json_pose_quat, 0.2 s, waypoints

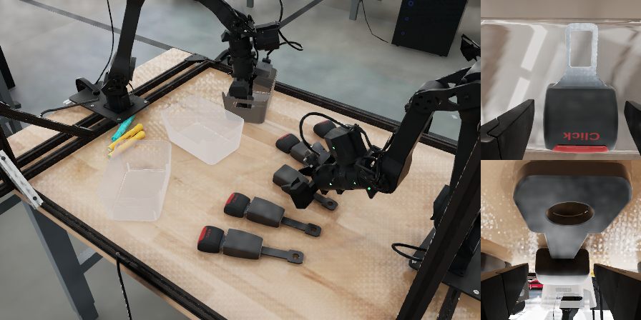R 24 -104 20, 6 83 -56, -100 7 -1, 67. L 237 178 28, 5 -13 -99, -92 -39 0, 61. Camera -647 -421 705, 62 44 -65, 58 -82 0
{"right": {"position": [0.024, -0.104, 0.020], "rotation": [0.347, -0.604, 0.643, 0.319], "gripper": 0.067}, "left": {"position": [0.237, 0.178, 0.028], "rotation": [0.041, 0.831, -0.552, 0.059], "gripper": 0.061}}

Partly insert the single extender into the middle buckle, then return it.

{"right": {"position": [0.024, -0.106, 0.019], "rotation": [0.345, -0.606, 0.641, 0.319], "gripper": 0.068}, "left": {"position": [0.237, 0.178, 0.029], "rotation": [0.041, 0.831, -0.552, 0.058]}}
